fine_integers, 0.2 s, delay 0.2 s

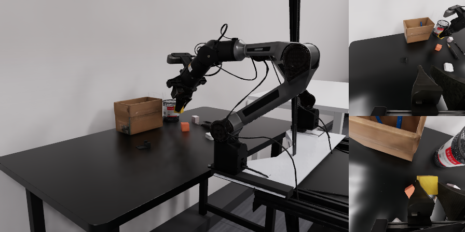R 442 10 91, 35 13 -93, 34 -94 0, 31. L 221 270 217, 73 -17 -66, -22 -97 0, 24. Camera -480 1046 392, 66 -72 -24, -73 -68 1
44231,1021,9141,-29775,-5174,-5754,3116,22085,26965,21654,27657,-3125,12442,2392

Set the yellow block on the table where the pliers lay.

41393,5820,8652,-29027,-7446,-5580,0,22085,26952,21662,27653,-3126,12441,2440
